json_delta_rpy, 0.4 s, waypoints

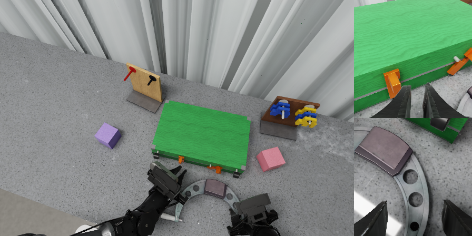R 276 -158 59, 47 32 -82, 57 -82 1, 54. L 329 52 77, 83 -35 -43, -38 -93 1, 15. Camera 156 12 807, 43 13 -89, 29 -96 0

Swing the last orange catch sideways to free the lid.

{"right": {"position": {"x": 0.0, "y": 0.0, "z": 0.3}, "grip": 0.55}, "left": {"position": {"x": 24.4, "y": -8.8, "z": -10.7}, "rotation": {"roll": 0.0, "pitch": 0.0, "yaw": 0.5}, "grip": 0.00}}
